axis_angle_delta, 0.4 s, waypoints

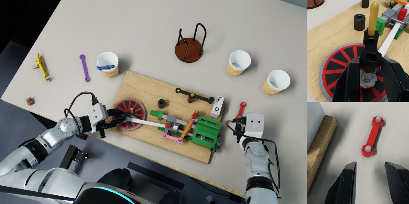R 399 -211 49, 69 28 -67, 38 -92 1, 28. L 247 149 81, 67 -66 -34, -70 -71 0, 21. Camera 61 -52 944, 30 14 -94, 43 -90 0

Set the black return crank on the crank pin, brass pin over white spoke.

right position: 0.0 0.0 -0.1; rotation: 0.92 0.13 -0.37 0.6
left position: -0.1 0.2 -0.8; rotation: -0.85 0.05 -0.52 0.8; gripper: 0.0
